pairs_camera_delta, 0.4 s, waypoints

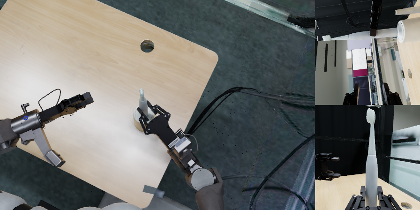R -37 8 1097, -62 -78 0, 77 -61 19, 24. L -198 -18 1083, 91 -40 12, -4 21 98, 47. Camera 1227, 0 -30 -95

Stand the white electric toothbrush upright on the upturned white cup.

R: position x=+0 y=+2 z=+6 rotation rx=-0.1 ry=+0.0 rz=+0.1 grip=-24 | L: position x=+0 y=+0 z=+0 rotation rx=+0.0 ry=+0.1 rz=-0.1 grip=+1
